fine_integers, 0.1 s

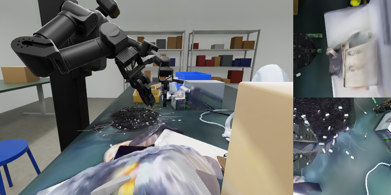R 339 -266 126, 36 36 -86, 71 -71 0, 22. L 430 88 15, 0 0 -100, 1 -100 0, 8. Camera 352 -943 323, -5 97 -24, 100 5 0
33928,-26557,12559,-26358,-10962,-7180,2202,42960,8800,1458,-31387,-124,40,800

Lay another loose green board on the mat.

33216,-26116,11971,-27013,-9994,-6509,2091,42994,8763,1671,-31385,-9,39,2140
